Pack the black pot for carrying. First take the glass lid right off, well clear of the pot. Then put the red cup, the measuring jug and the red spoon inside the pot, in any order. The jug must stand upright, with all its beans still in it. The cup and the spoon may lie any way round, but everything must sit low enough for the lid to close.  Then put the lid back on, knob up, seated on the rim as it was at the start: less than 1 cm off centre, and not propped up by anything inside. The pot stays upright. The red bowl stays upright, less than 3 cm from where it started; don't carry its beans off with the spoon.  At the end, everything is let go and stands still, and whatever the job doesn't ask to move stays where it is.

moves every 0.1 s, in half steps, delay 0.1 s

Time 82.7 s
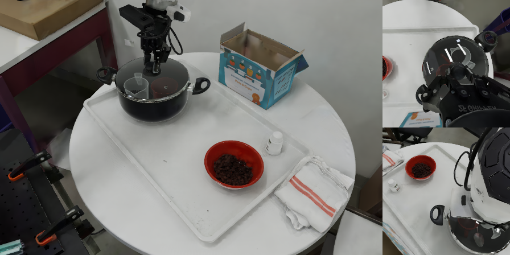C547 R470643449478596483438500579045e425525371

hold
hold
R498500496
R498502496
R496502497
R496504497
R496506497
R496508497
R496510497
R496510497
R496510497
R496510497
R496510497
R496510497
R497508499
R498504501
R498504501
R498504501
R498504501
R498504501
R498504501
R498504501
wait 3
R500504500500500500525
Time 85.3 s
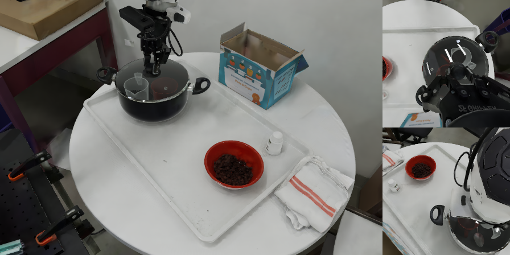C547 R470644449478596483438500579045e425525371

R500504500500500500525
R500504500500500500525
R500502500500502500518
R502500499500502500509
hold
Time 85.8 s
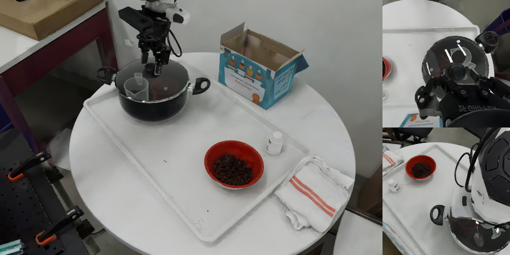C547 R469645449478596483438500578070e425525371

hold
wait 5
R501478502
R501458502
R501422502500500500510
R499392498501500502510
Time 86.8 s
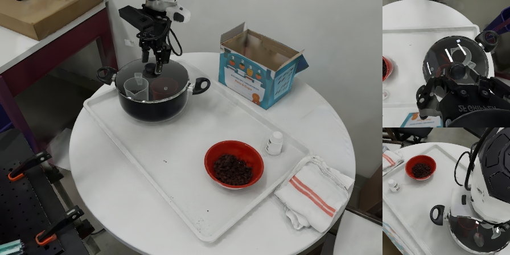C547 R470642449479596484439500579072e424523370

R494380497499500503512
R491380496
R487416496
R485452497498500505500
R483482498497500508500
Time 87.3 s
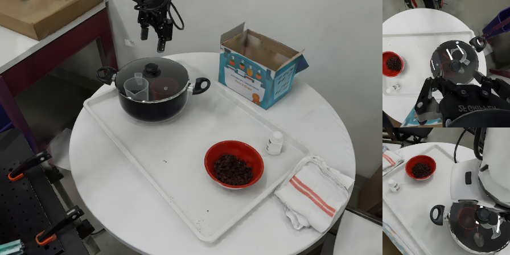C547 R472624449482597484439501579084e421517367

R481498498497500508500
R482500500497500508500
R483500502499500507500
R486500503499500507500
R493500504
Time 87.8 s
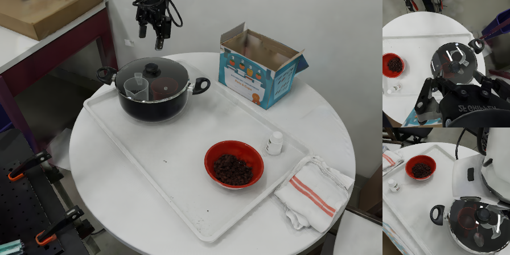C547 R470623449480596483439501579084e420516366

hold
R505500504
R505500504
R504500503
hold
